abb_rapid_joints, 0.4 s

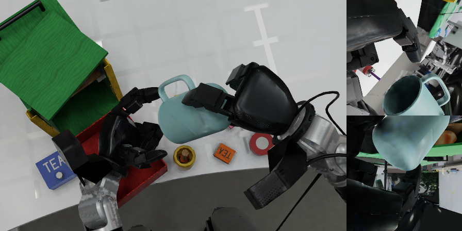R joints -22 -45 12 -30 -25 -5 12, 279 -42 277, 29 55 -78, 36 69 62, 75, tips -13 43 131, -12 130 129, -47 46 60. L joints -9 -2 9 0 -25 30 -30, 296 35 215, -8 -84 54, -98 16 11, 88, tips -6 -32 128, -7 -136 135, -43 -44 60. Camera 124 45 951, 23 -5 -97, -20 -98 0
T_ROB_R: MoveAbsJ [-22.2,-44.7,11.8,-29.7,-24.5,-5.3,12.2], vmax, fine, tool0;
T_ROB_R: g_MoveTo 74.5;
T_ROB_R: Set_thumb [-12.6,43.3,130.9];
T_ROB_R: Set_index [-11.6,129.5,129.1];
T_ROB_R: Set_middle [-46.5,45.6,60.4];
T_ROB_L: MoveAbsJ [-9.2,-1.8,9.3,0.4,-25.1,30.3,-30.4], vmax, fine, tool0;
T_ROB_L: g_MoveTo 88.0;
T_ROB_L: Set_thumb [-6.3,-31.5,127.8];
T_ROB_L: Set_index [-6.8,-135.9,135.4];
T_ROB_L: Set_middle [-43.1,-43.6,59.7];

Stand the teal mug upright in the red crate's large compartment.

T_ROB_R: MoveAbsJ [-22.5,-44.9,11.7,-29.1,-24.6,-5.8,11.7], vmax, fine, tool0;
T_ROB_R: g_MoveTo 31.5;
T_ROB_R: Set_index [-11.7,129.7,129.1];
T_ROB_L: MoveAbsJ [-10.1,-1.9,8.3,0.9,-25.4,29.9,-30.9], vmax, fine, tool0;
T_ROB_L: g_MoveTo 94.0;
T_ROB_L: Set_thumb [-6.2,-32.0,127.9];
T_ROB_L: Set_index [-6.7,-135.3,135.5];
